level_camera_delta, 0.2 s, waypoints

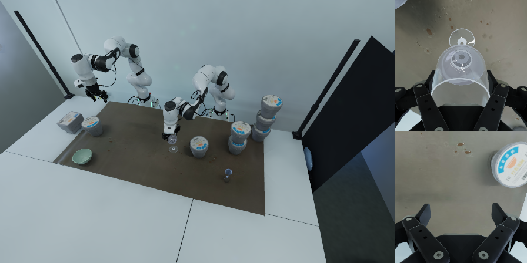R -716 814 1047, 0 100 5, -98 -1 22, 88. L -193 991 852, -10 98 14, -75 2 -66, 76. Camera 1171, 0 74 68, 100 0 0

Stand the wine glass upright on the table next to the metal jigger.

L523493461498482501472
